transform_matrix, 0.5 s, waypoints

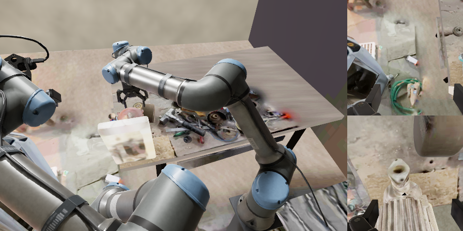R 573 76 168, -35 -5 -93, -16 -98 12, 88. L 377 383 437, 52 2 -86, -1 -100 -2, 88. Camera -256 90 953, 67 -17 -72, -25 -97 0
right matrix: 0.921 -0.163 -0.353 0.573 -0.193 -0.980 -0.051 0.076 -0.338 0.116 -0.934 0.168; gripper: 0.088
left matrix: 0.857 -0.007 0.516 0.377 -0.019 -1.000 0.017 0.383 0.516 -0.024 -0.856 0.437; gripper: 0.088

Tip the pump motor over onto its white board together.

right matrix: 0.912 -0.169 -0.373 0.568 -0.205 -0.977 -0.059 0.097 -0.354 0.131 -0.926 0.140
